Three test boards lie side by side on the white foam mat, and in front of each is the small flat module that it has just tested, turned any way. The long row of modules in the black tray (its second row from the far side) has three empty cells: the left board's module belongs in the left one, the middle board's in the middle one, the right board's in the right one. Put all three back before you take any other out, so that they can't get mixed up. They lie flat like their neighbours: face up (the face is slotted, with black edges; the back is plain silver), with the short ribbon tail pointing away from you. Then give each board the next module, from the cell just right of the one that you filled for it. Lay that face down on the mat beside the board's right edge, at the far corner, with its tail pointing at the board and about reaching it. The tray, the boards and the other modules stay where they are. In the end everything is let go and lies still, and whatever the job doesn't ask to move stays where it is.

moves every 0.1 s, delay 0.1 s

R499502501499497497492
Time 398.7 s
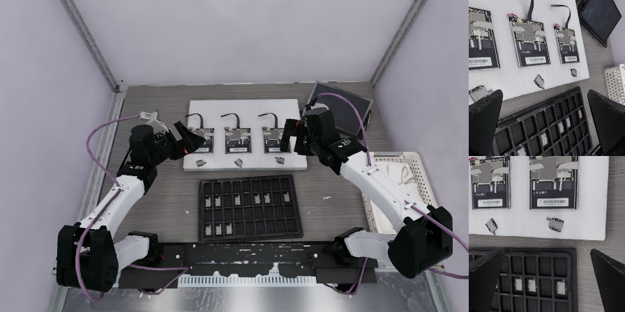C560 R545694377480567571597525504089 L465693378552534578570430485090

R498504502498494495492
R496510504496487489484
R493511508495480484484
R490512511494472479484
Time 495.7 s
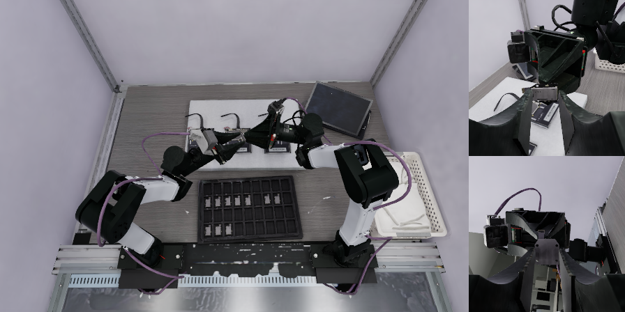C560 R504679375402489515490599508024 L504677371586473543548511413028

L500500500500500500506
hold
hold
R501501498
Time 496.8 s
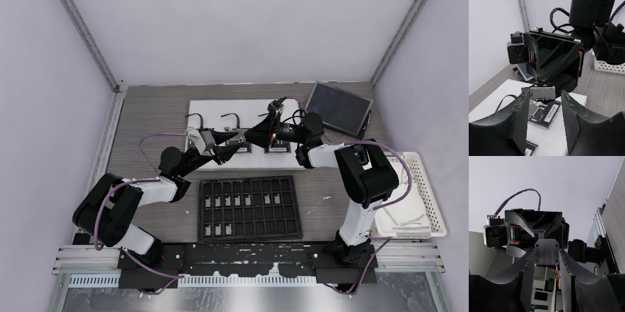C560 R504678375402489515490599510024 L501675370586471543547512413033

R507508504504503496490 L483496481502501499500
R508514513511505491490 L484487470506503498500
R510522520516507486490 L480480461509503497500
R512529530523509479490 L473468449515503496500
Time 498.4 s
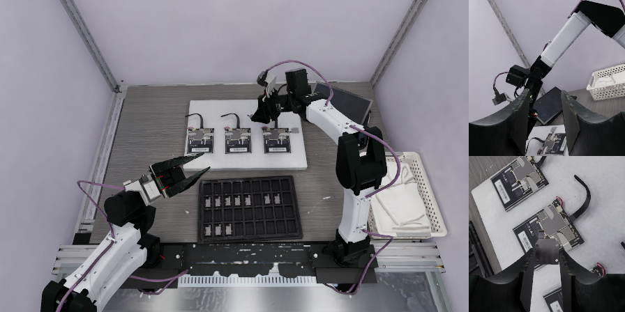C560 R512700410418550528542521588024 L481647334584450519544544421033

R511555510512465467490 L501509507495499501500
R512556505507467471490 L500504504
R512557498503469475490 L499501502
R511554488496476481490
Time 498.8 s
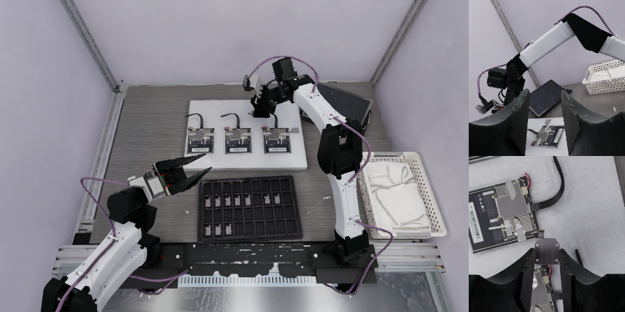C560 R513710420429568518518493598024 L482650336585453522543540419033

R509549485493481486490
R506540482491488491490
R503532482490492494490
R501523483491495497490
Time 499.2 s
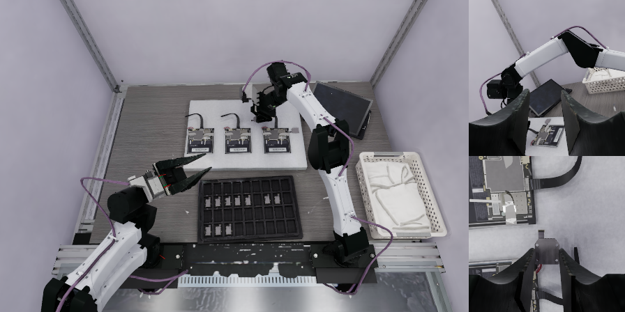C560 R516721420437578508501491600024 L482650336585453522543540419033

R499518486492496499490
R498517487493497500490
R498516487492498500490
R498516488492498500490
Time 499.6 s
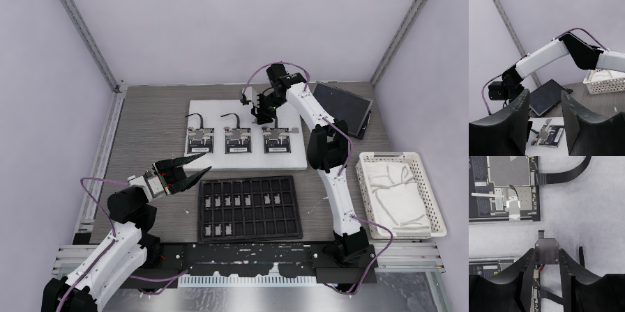C560 R516721419438578507499491600024 L482650337585452523544540419033

R498516488492498500490
R497515489493498500490
R496511491495499501490
R496503494497499502490
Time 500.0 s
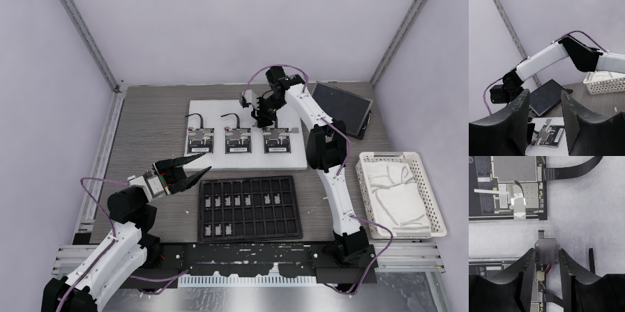C560 R517725417439580502498496600024 L482650337585452523544540419033

R496497497
R498497498
R499498499
hold
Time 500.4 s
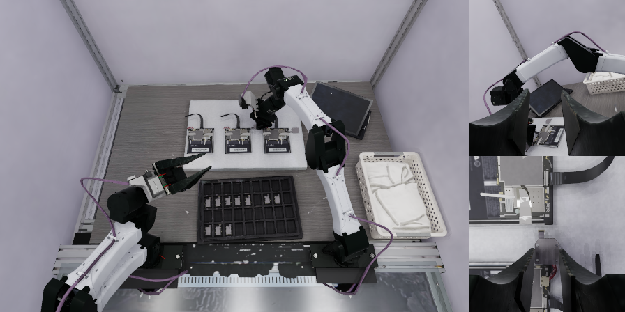C560 R516726416438579500497497600024 L482650337585452523544540419033

hold
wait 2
R502502500500499499490
R502504500499498499490
R502507499
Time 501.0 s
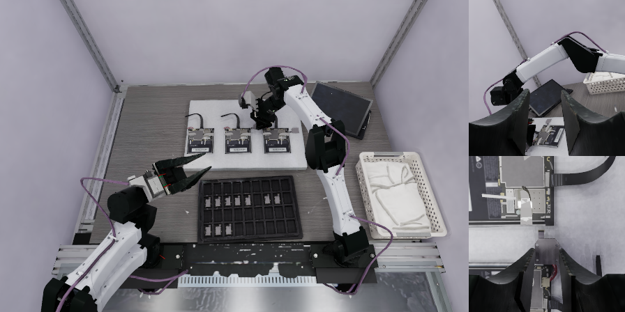C560 R516726416438578500497498600024 L482650337585452523544540419033

R502510500499498499490
R502511499
R503514499498498499490
R503516498497499499490
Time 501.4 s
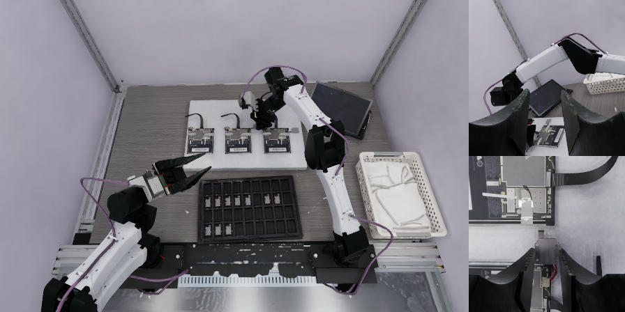C560 R516726416438579499496498600024 L482650336585452523544540419033

R503515498497499499490
R502510500
R502506501
R502505501
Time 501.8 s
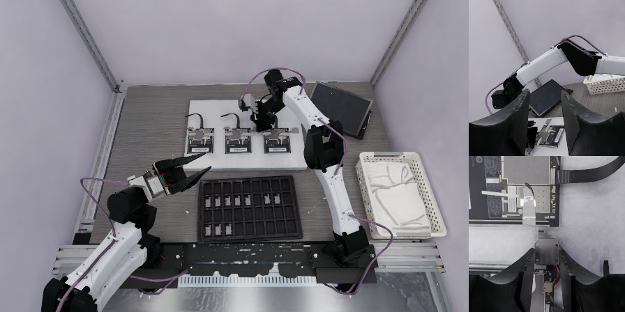C560 R516729415439579497495500600024 L482650336585452523544540419033

R502504502
R502503502
R502503502
R502502502
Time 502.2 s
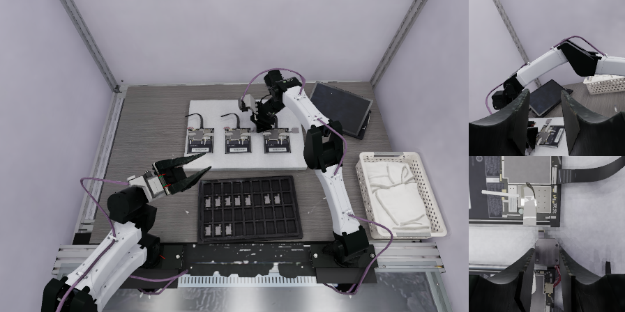C560 R516730415439579496494501600024 L482650336585452523544540419033

R502501502
R501499502
hold
hold
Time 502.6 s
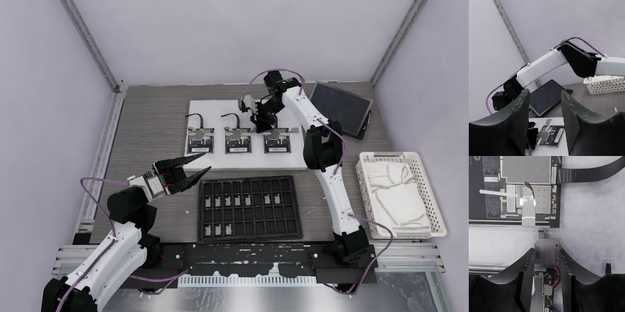C560 R516730415439579496494501600024 L482650336585452523544540419033

hold
hold
hold
R500501500500500499521
R500500500500500499521
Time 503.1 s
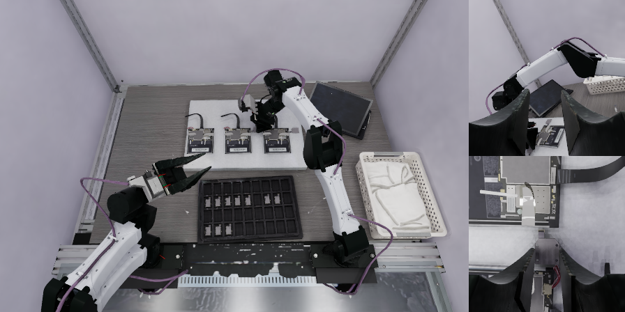C560 R516730415439579496494501600025 L482650336585452523544540419033

R501500500500500500518
hold
hold
hold
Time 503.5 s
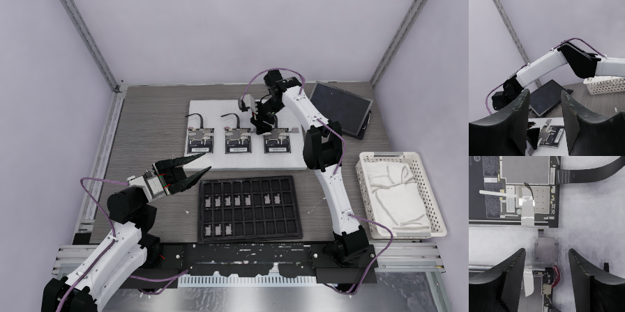C560 R516730415439579496494500600044 L482650336585452523544540419033

hold
R499484501503500501500
R499466503507500502500
R499457504509500503500
R499449505510500503500
R498444506512500504500
R498446506511500504500
R497456499509500502500
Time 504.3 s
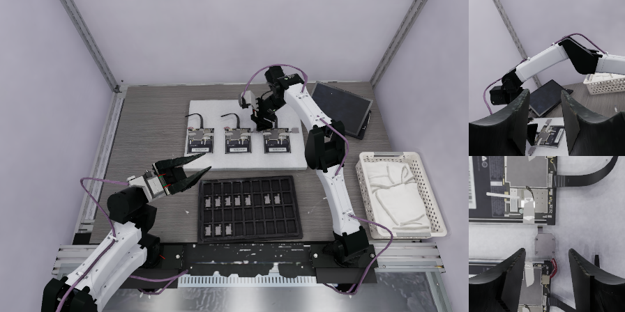C560 R515723416438578499494496600044 L482650336585452523544540419033

R496466491507500501500
R491474473505500499500
R484479460504500497500
R474481446506499495500
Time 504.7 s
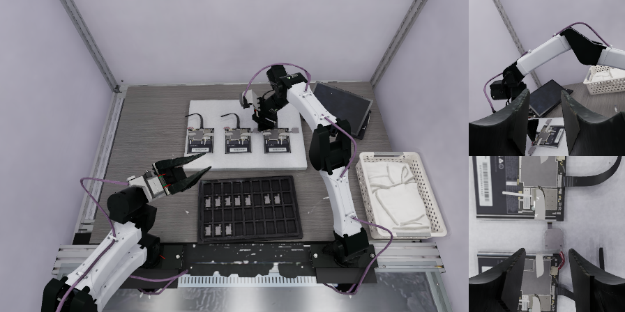C560 R516720410438578498494497600044 L482650336585452523544540419033

R467480441507499494500
R467484436508501494500
R470486438508503494500
R474490438508505494500
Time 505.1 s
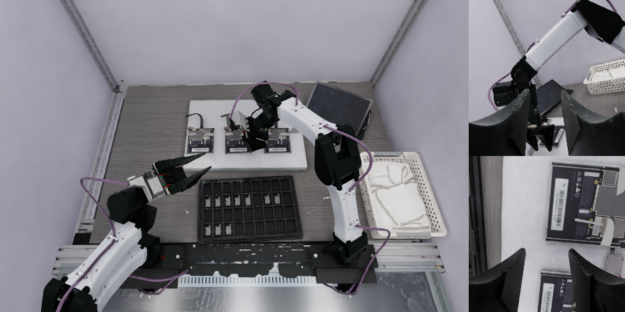C560 R507719383445583493487500599044 L482650336585452523544540419033

R474491440509506495500
R473493439509507496500
R473493438509507496500
R475496446509508497500
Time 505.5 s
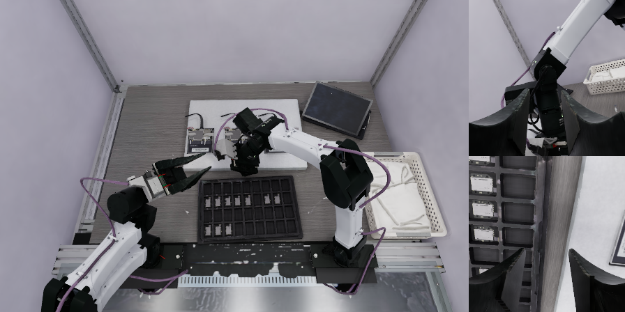C560 R501720361451587494485499599044 L482650336585452523544540419033

R478499453508509497500
R485507468506509497500
R491513480505509496500
R496516494504508496500
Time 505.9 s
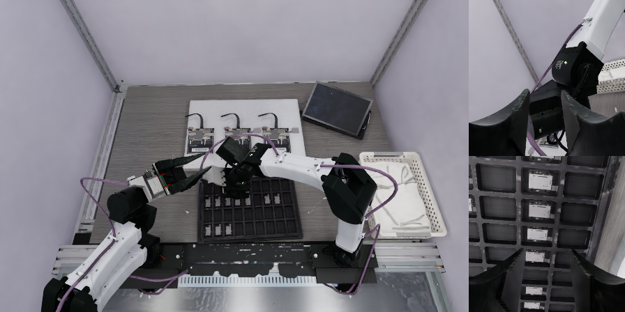C560 R495723343457590495485498599044 L482650336585452523544540419033

R499519501503507495500
R499519504502506495500
R500519504501505495500
R500513503502504497500
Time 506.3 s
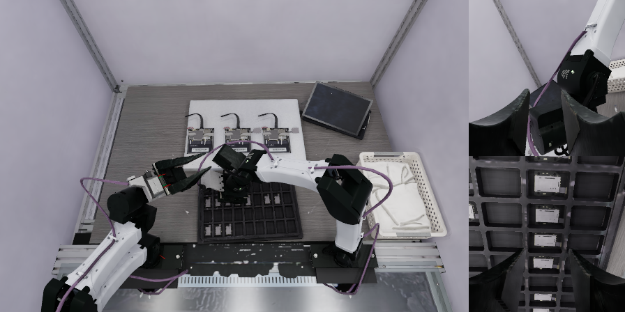C560 R495728341460592496488499599044 L482650336585452523544540419033

R498505504503503499500
R497502504504503500500
R498502504504502499500
R498502504504502499500
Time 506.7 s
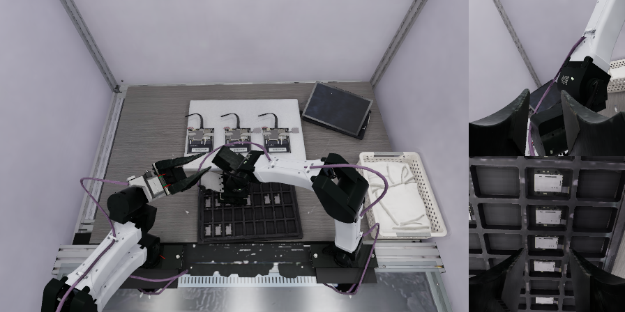C560 R495730341462592496489500599044 L482650336585452523544540419033

R498502503504502499500
R498502502503502500500
R498502502
R500502501
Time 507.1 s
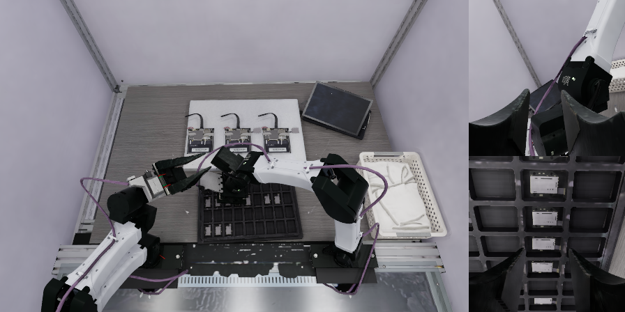C560 R495730342462592499490497600044 L482650336585452523544540419033

hold
hold
hold
hold
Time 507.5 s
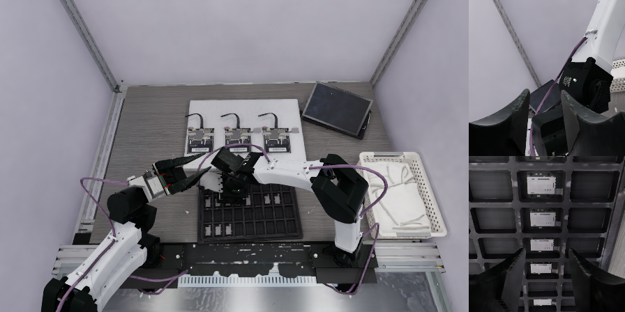C560 R495730342462592500491496600044 L482650336585452523544540419033

hold
R501502498499500499492
R501505497499500498492
R502507496498500498490
R502508496
R502507497
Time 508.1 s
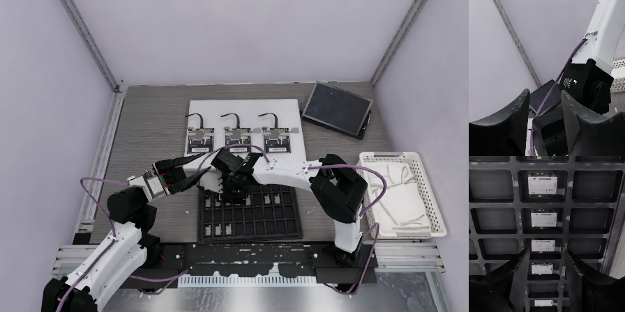C560 R495731342463593499492497600032 L482650336585452523544540419033

R501504498
R500502499
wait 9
R500504498499500498500
R501507498
R502508498498500497500
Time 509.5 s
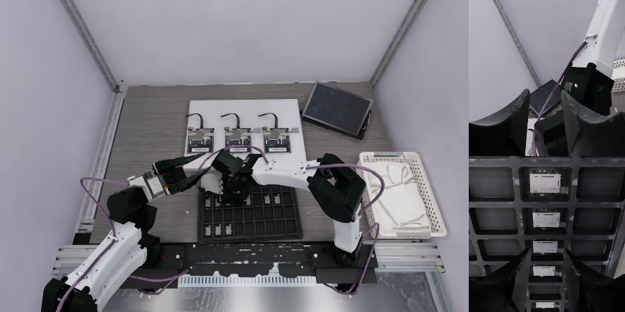C560 R496733341464593499492498600032 L482650336585452523544540419033

R502507498
R501506499499500498500
R501505499
R501505499499500498500
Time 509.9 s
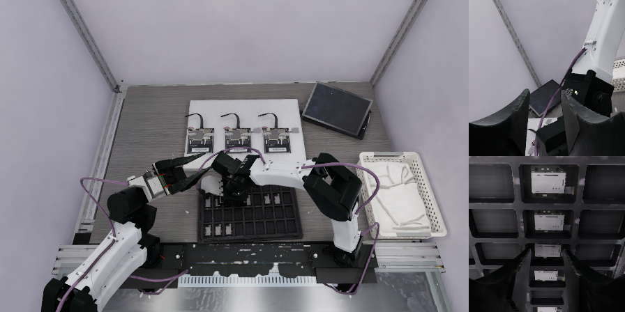C560 R496736341467594497491500600032 L482650336585452523544540419033

R501505499
R501503499
R501503499
R501503499
R501503499
R501503499
R501503499
R501503499
R501503499
R501503499
R501503499
R501503499
R501503499
R501503499
R501503499499500499492 L500500500500500500508
R501503499499500499492 L500500500500500500508
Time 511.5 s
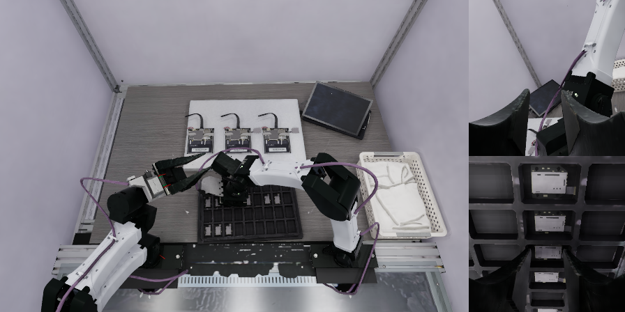C560 R496736341467594497492500600031 L482650336585452523544540419034

R501503498499500499484 L500500500500500500506
R501503497498499499486
R501503497498499499487
R501503497498499499492
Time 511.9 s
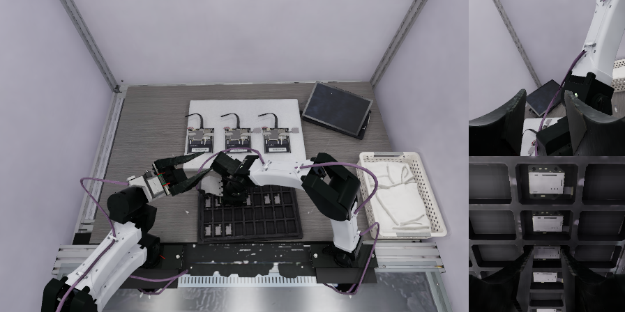C560 R496736341467594498492499600028 L482650336585452523544540419041

R501503497498499499492
R498490499500499502492 L500500510
R495477501502499505490 L500500520
R493468502504499508490 L501500529
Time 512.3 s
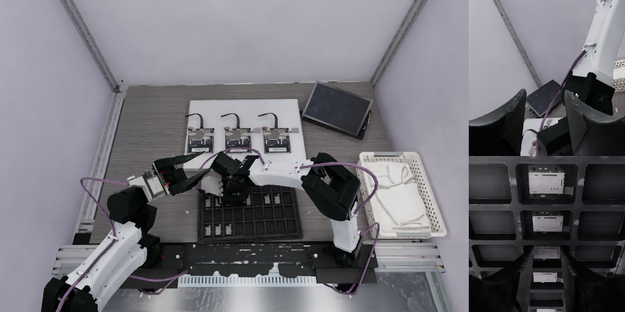C560 R496736341467594498492499600028 L482650338585452523544540420041

R491459503505499510490 L501497530
R491452504506499512490 L500489514505502499500
R490447504507499513490 L499484500508503498500
R492451505504502514490 L500484491508503498500
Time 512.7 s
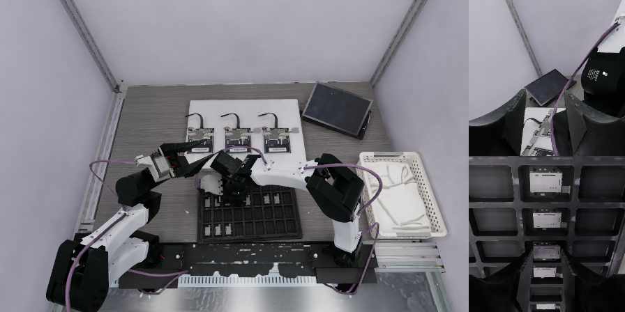C560 R495731342463593500492496600028 L482654349585455527545535418041

R495458504501505514490 L500486492507502499500
R497458505496512518490 L500490496504501499500
R499454508493518523490 L501492497503501500500
R497443512488524531490 L500493498
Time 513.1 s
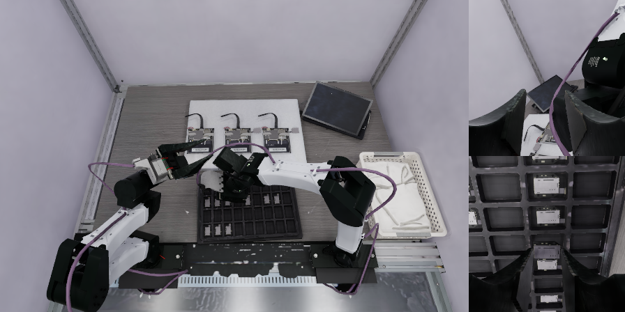C560 R494726341456590500497498600028 L482652347585453524544538419041

R494433516486528538490 L500496498
R490427515483528542490
R489425513481526544490
R488423512478522545490
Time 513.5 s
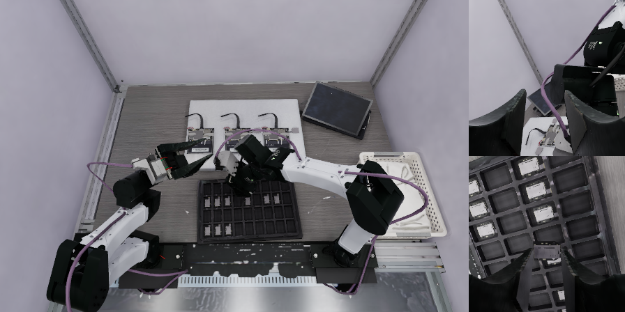C560 R497715344435576504524516596028 L482650347585453522543540419041

R488421511477519546490
R489417510475515547490 L500502502
R490413510475511548490 L500502502
R491406509474505548490 L500501501
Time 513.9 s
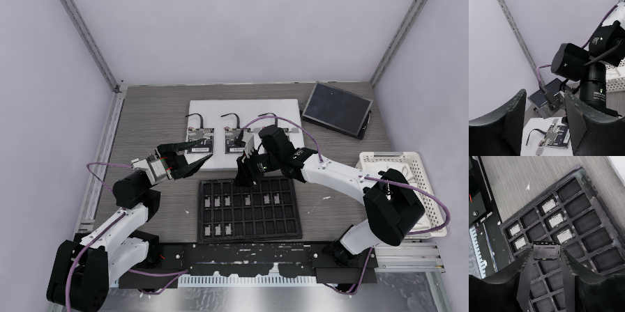C560 R496703348413550506535551579028 L482650346585452522543540419041

R492401508475500548490
R494393507475493546490 L500501501
R496392507475487543490 L500501501
R496397504477481536490 L500501501
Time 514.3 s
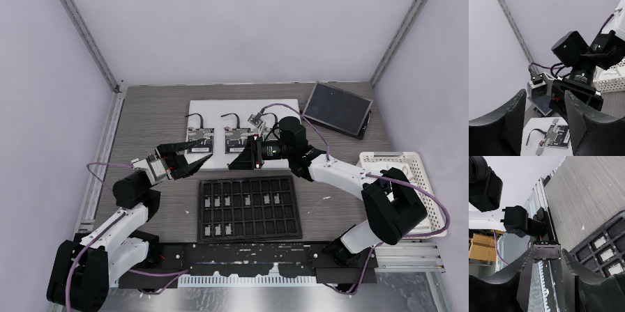C560 R493683353401513503512583555028 L482650347585452522544540419041

R495394502480478531490 L500501501
R495398496490480525490
R497409491495483519490
R499434486500489512490
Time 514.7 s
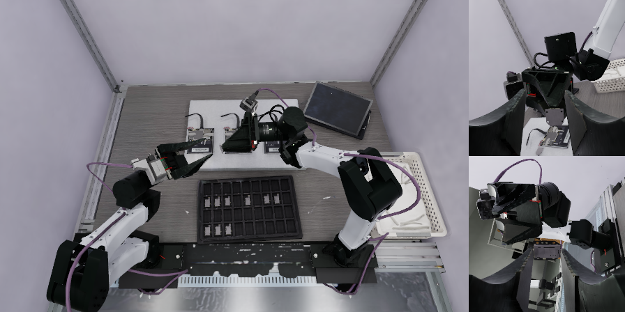C560 R488662356402486487483594530028 L482650347585453523544540419041

R497454486502493508490
R499470490503497506490
R501475495504500505490
R503476499506502505490
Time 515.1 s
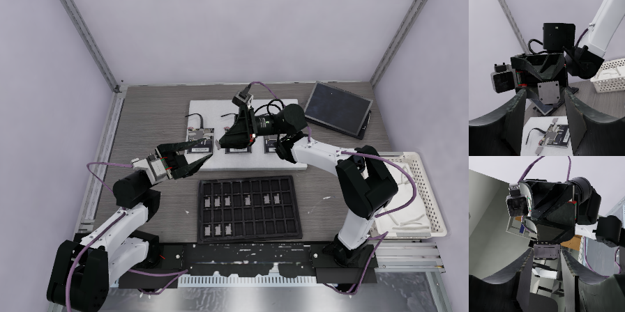C560 R487654353404481479476594523027 L482650347585453523543539419041

R503476500507502506490
R503476500507502506490
R503476500507502506490
R503478500506502505490
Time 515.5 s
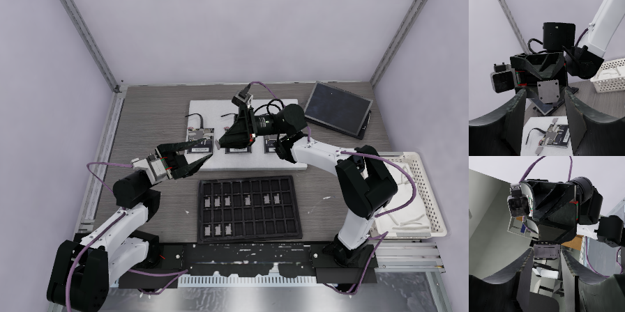C560 R487653353404480478475594523027 L482650347585453523543539419041

R503483499505502504490
R503488499503502503490
R503490499503502502490
R503491499502502502490
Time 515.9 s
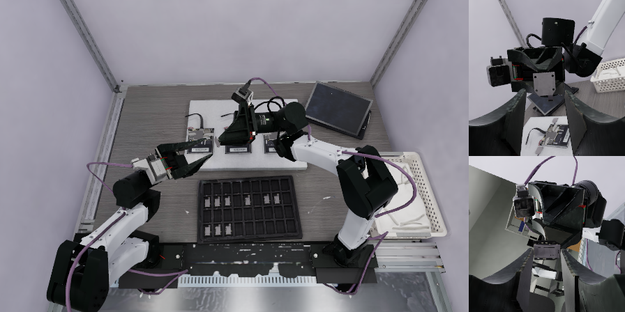C560 R487650353405479478473593526027 L482650347585453523544539419041

R502493500
R501498502
R500502503
R499503503
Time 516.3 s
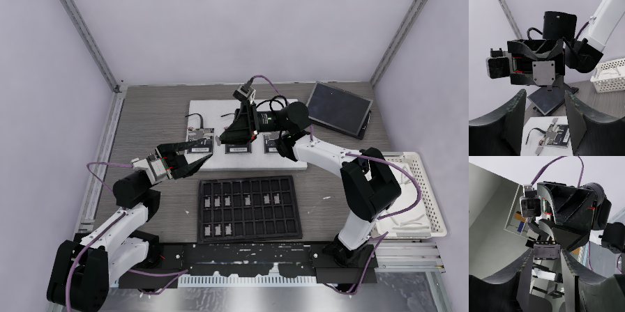C560 R488647352405477478472592528027 L482650347585453523544539419041

R499504502
R499503502
R500503502
R500503502
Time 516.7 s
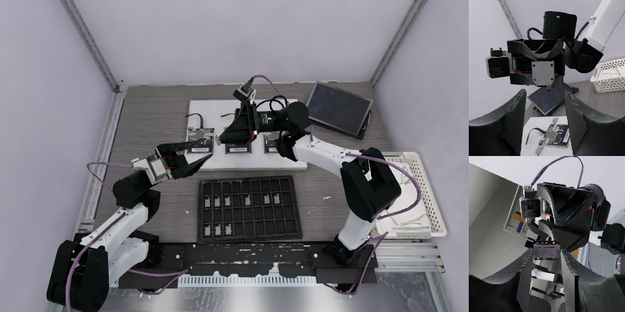C560 R487647352405477479472591529027 L482650347585453523543539419041

R499503501
R499503501
R499503501
R499503501 L503498501
R499503501 L506496501
R499503501 L511491502
R500503501 L515487504
R499502501 L514487504500498499500
R499503500 L511489506500497499500
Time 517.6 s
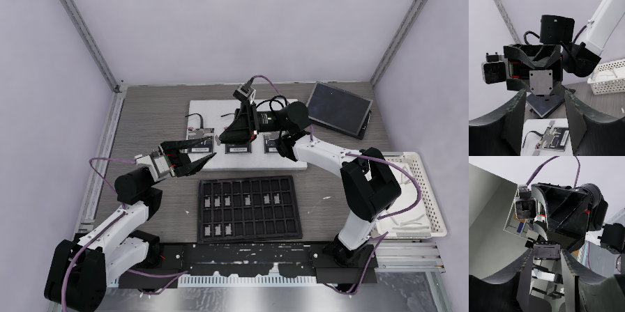C560 R487648352405477479472592529028 L485648347586453521541539418041

R499502500 L506495506500497499500
R500502501 L502496505501497499500
R500502501 L501498503501497499500
R500502501 L501498502
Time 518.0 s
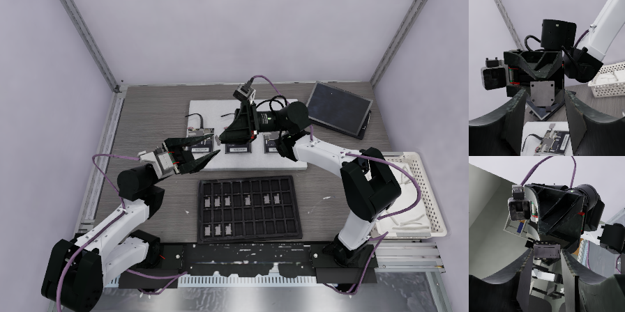C560 R487648352405477479472592529028 L487647348586453522542538417041

L501498502
L501497501
L500497500
L500497500
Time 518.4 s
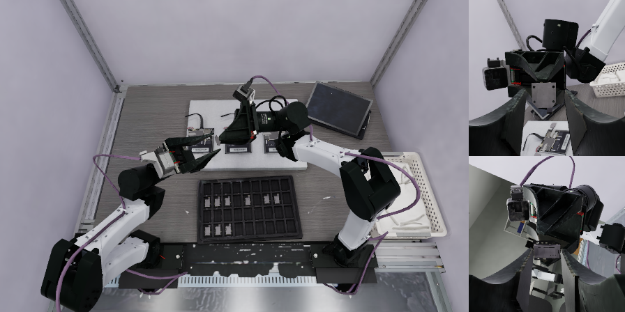C560 R487648352405478479472592528028 L487647348585453524543537418041

L500498499
L500498499
hold
hold
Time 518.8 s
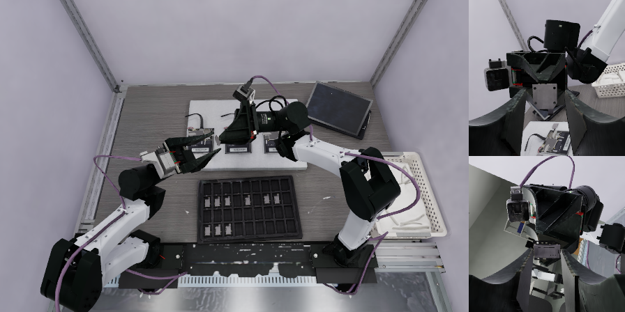C560 R487648352405478479472592528028 L487647349585453524544538419041

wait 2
L500500500500500500492
L500500500500500500492
L500500500500500500484
L500500500500500500484
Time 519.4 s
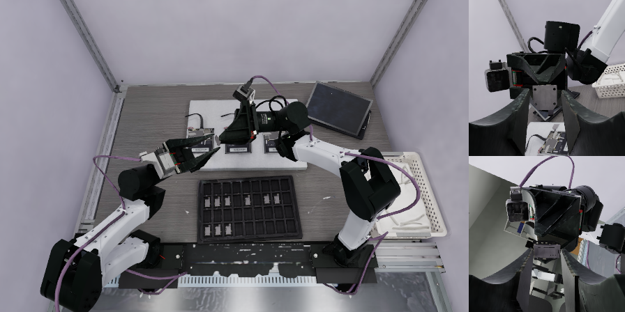C560 R487648352405478479472592528028 L487646348585452524544538419032

L500500500500500500484
L500500500500500500490
L500500500500500500492
L500500500500500500492
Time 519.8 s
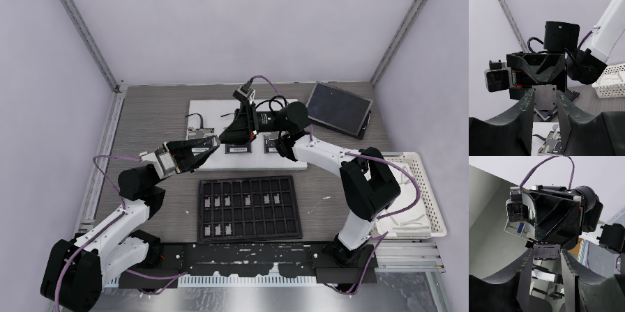C560 R487648352405478479472592528028 L487646348585452524544538419024

hold
hold
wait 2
R500500499500500500514
R500500499501499500506
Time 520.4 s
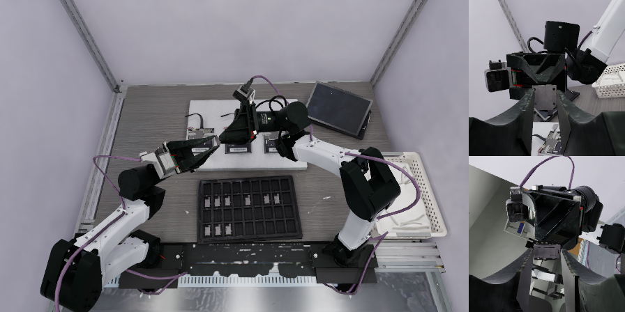C560 R487648352405478479472592528028 L487646348585453524544538419024

hold
R500500500500500500495
hold
hold
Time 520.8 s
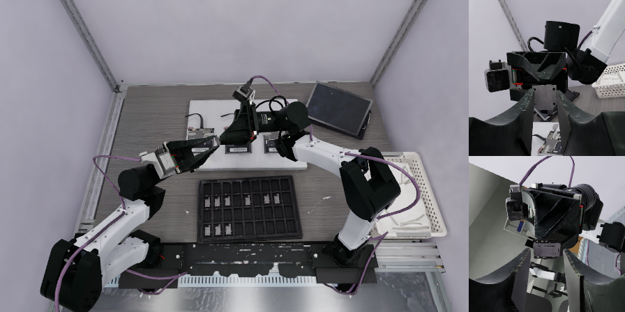C560 R487648352405478478472592528033 L487646348585453524544538419024

hold
R504500504
R508500506
R515502510 L498501499
R521503513 L496503499
R521506510502502499500 L496507504499499502490
R519508504505505498500 L497513508497498504490
